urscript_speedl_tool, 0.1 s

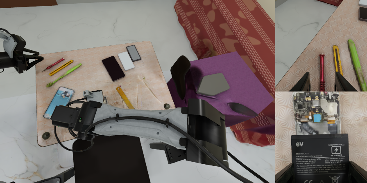R -84 555 107, -4 95 31, 97 -4 24, 62. L -367 516 349, 61 51 60, 71 -1 -70, 30. Camera 614, 12 92 37, 99 -12 0

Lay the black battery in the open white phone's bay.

speedl(in_tool([-0.006, 0.007, 0.088, 0.07, 0.34, 0.03]), a=5) # right
rq_move(109) # right
speedl(in_tool([0.000, 0.000, 0.000, 0.00, 0.00, 0.00]), a=5) # left
rq_move(174) # left
